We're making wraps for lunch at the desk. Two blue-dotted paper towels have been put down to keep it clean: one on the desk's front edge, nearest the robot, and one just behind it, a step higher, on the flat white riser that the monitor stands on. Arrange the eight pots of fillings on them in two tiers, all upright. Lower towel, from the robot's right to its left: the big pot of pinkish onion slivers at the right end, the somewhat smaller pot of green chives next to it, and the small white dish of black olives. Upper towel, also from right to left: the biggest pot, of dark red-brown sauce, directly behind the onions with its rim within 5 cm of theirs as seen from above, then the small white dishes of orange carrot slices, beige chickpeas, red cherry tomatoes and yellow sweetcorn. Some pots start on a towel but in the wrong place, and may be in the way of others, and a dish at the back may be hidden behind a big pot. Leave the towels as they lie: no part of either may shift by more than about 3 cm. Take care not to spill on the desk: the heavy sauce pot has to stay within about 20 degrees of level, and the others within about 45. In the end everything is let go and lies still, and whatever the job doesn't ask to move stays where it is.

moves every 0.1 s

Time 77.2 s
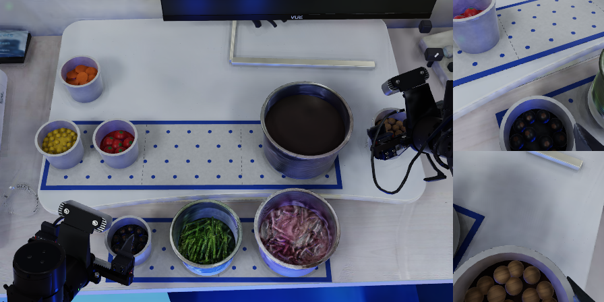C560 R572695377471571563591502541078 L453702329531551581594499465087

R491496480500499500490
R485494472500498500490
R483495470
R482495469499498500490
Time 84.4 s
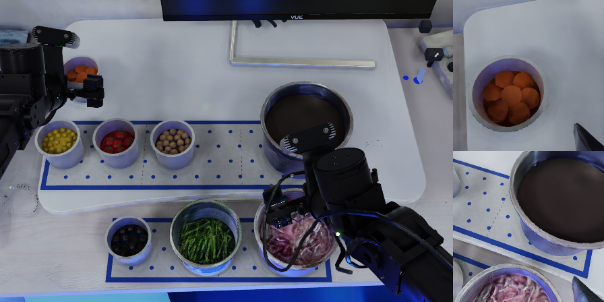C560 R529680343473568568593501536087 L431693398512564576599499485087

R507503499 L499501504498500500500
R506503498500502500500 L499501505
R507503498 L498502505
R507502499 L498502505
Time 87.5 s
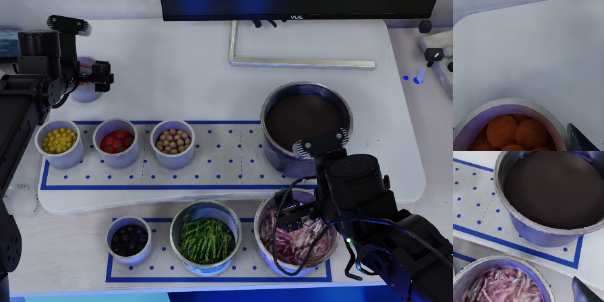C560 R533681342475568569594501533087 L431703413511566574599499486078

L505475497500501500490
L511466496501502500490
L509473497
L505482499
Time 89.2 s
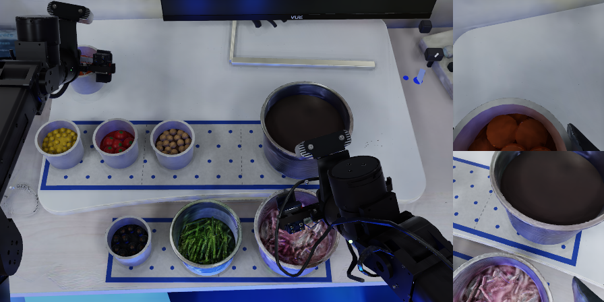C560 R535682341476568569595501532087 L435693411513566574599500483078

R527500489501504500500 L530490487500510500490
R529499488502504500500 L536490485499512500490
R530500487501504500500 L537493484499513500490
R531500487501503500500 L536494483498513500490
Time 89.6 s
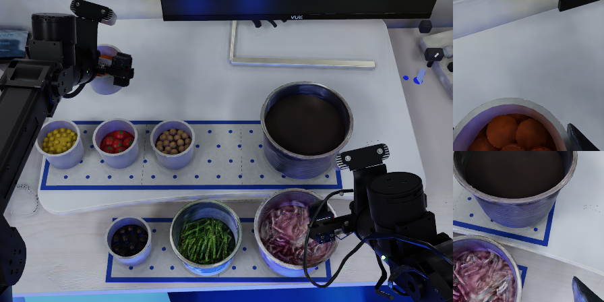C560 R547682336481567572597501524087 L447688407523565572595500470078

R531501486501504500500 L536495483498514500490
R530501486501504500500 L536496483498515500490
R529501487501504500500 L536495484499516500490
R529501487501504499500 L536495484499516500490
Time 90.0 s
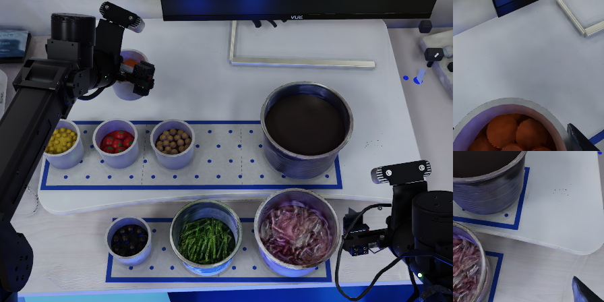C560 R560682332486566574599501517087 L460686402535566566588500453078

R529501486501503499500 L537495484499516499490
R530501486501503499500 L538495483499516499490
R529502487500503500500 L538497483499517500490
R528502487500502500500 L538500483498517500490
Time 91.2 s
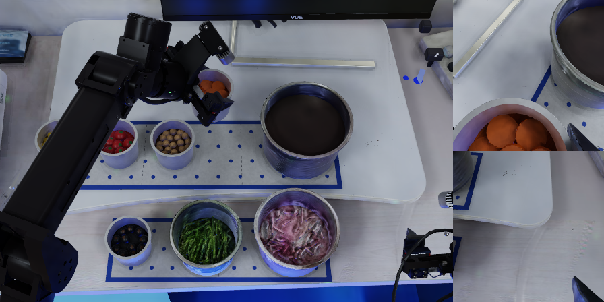C560 R580683323493565575600501508087 L499683385566565538550500413078

L524527475497514500490
L517530476498514500490
L509519485499509499490
L506513488501507498490
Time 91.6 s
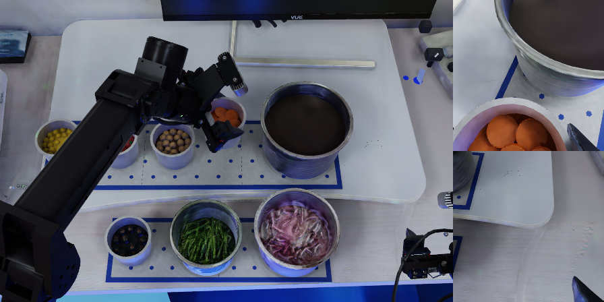C560 R580683323492565575600501509087 L503693378568568528539498408078

L506513488501507498490
L507517487500508498490
L506513489499506498490
L505509491499504498490
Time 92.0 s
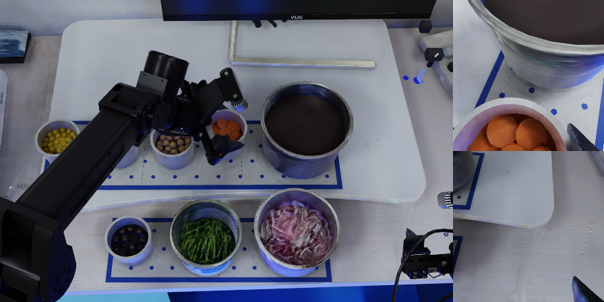C560 R580683323492565575600501509087 L504699375570567525534499406078

L505507493499503498490
L505508493499503498490
L504509492498503499490
L504506493499503499490
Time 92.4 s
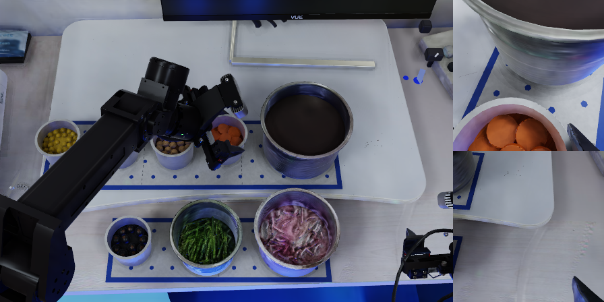C560 R580683323492565575600501509087 L504702375570567524533499406078

L504506494499503498490
L504507494499502498490
L504508494498502498490
L503505495498502499514
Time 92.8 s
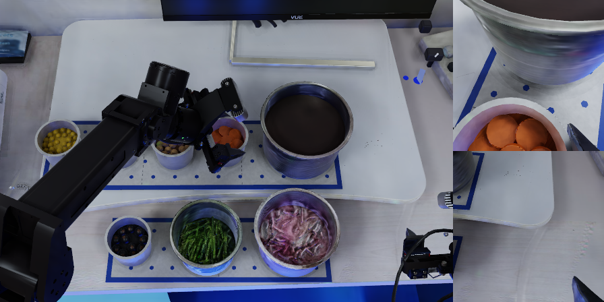C560 R580683323492565575600501509087 L505703374571566525532500405079

L503505495498502499510
L503505495497502499509
L502506494497502500500
L502506494497501500500
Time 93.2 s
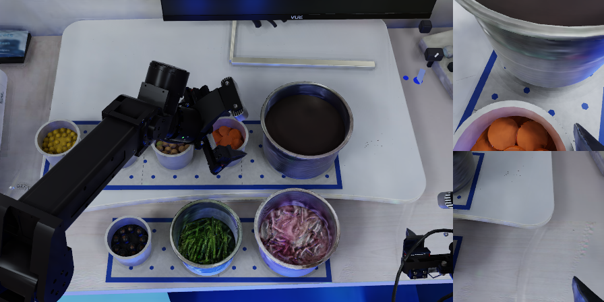C560 R580683323492565575600501509087 L505702374572565525532501405087

L501507494497501500500
L501506495497501500500
L500503497
L500503498
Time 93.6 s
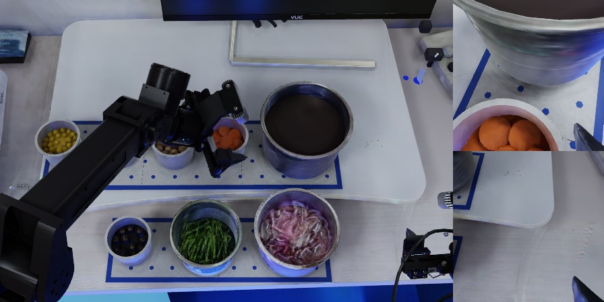C560 R580683323492565575600501509087 L506703373572565523531499405087

L500502499
L500502499
L500502499
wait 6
L497490499
L494480498
L487471495500498500500
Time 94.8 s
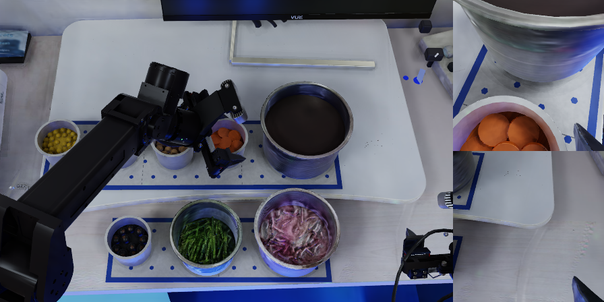C560 R580683323492565575600501509087 L504702372572567521531496405087

L482465493502496499500
L476472489502493499500
L472483486501490500500
L469489487502488501500
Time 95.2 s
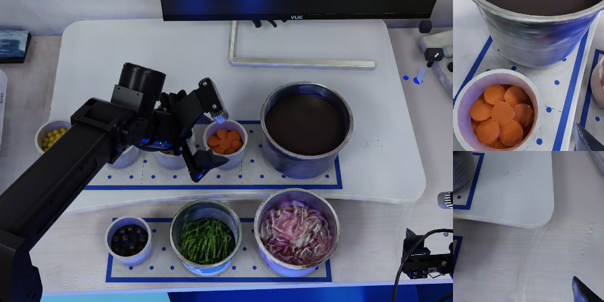C560 R580683323492565575600501509087 L497694366571566525537496407087

L469489488503487500500
L469489488503486500500
L469491488503485500500
L468491488503485500500
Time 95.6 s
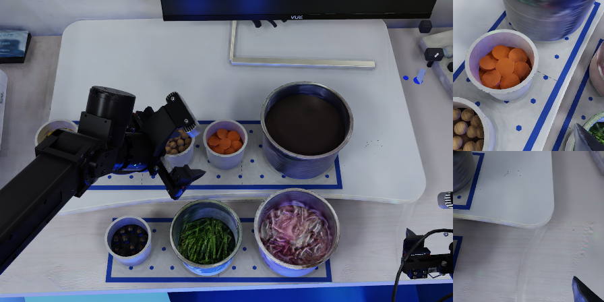C560 R580683323492565575600501509087 L484692358565567537553496415087

L468491488503485500500
L467491488503484500500
L467492488503483500500
L467492488503483501500
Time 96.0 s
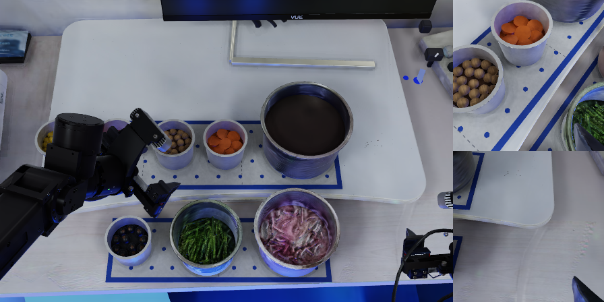C560 R580683323492565575600501509087 L473690350557567548567497426087

L467492488503483501500
L467492488503483500500
L466492487502483500500
L466492487502483500500
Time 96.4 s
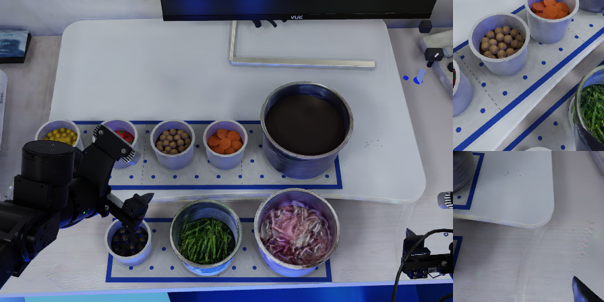C560 R580683323492565575600501509087 L463689344548566558578498438087

L466493486502483501500
L465495485501484501500
L465495485501484501500
L465495484500484501500
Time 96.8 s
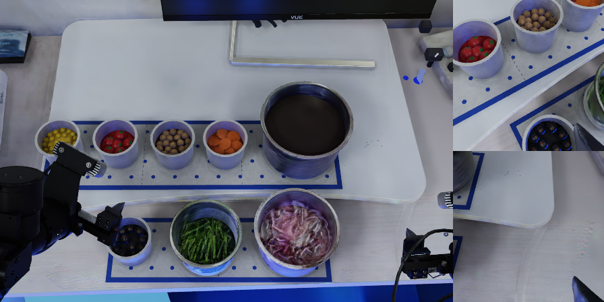C560 R580683323492565575600501509087 L450686336535565567589499455087

L465495484500485501500
L465496483500486501500
L467497483500487501500
L478498490500491501500
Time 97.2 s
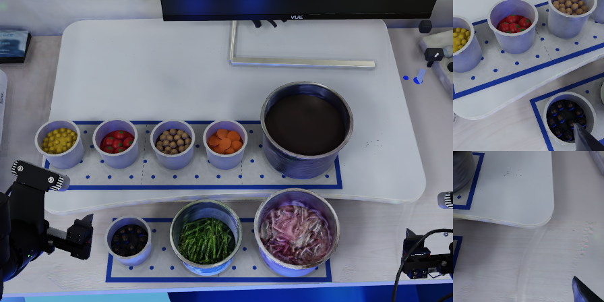C560 R580683323492565575600501509087 L439684329524566571595498469088

L481498492500492501500
L480499491501492501500
L480498491501493501500
L483498493500494501500
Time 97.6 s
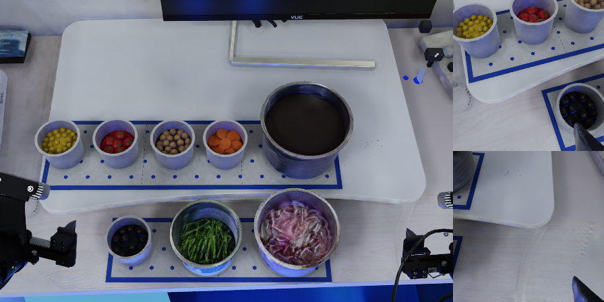C560 R580683323492565575600501509087 L433684325519565573597498477088

L487498494500496501500
L489499495500497501500
L491499496501497501500
L491499497501497502500
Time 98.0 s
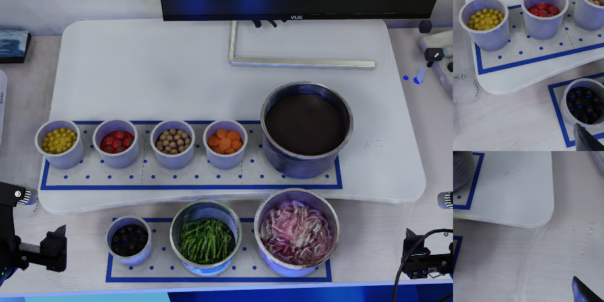C560 R580683323492565575600501509087 L430683323517566574598498480088

L491499497501497502500
L490499497500497501500
L492499498
L496499500
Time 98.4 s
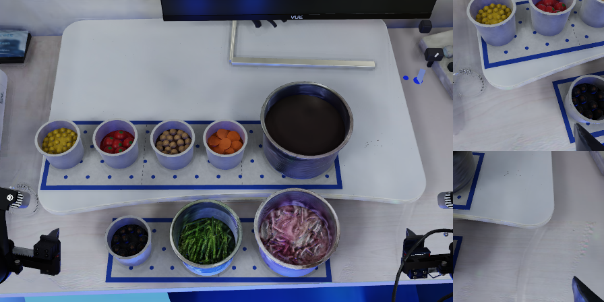C560 R580683323492565575600501509087 L428684322515566573598498482088

L497498501
L497498501
L497498501
L497498501
L497498502
L498499501
L498498501
L499498501
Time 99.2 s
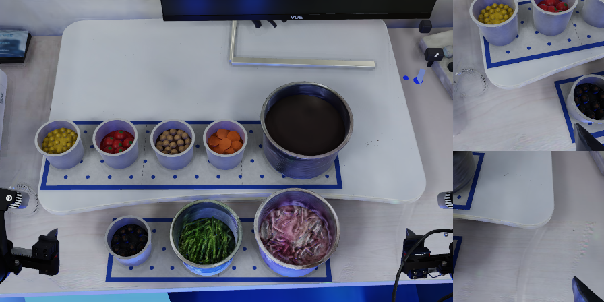C560 R580683323492565575600501509087 L427683322514566574598499483088

hold
hold
hold
hold
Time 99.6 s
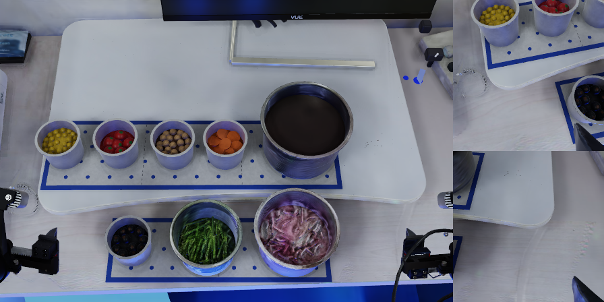C560 R580683323492565575600501509087 L427683322514566574598499483088

hold
hold
hold
hold
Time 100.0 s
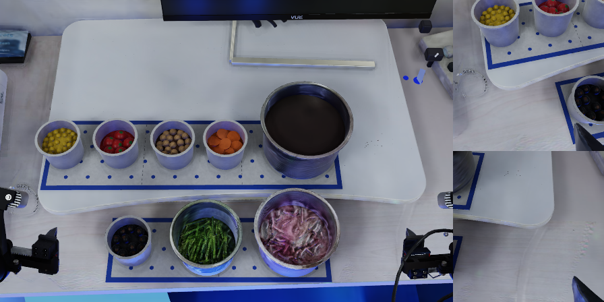C560 R580683323492565575600501509087 L427683322514566574598499483088

hold
hold
hold
hold
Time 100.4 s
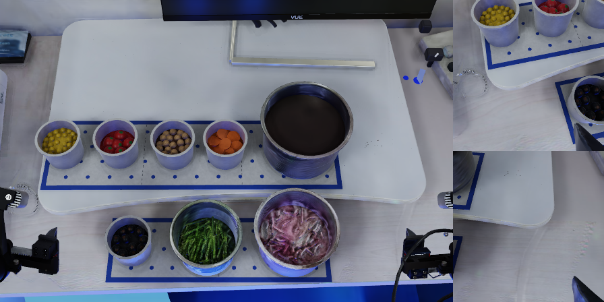C560 R580683323492565575600501509087 L427683322514566574598499483088

done
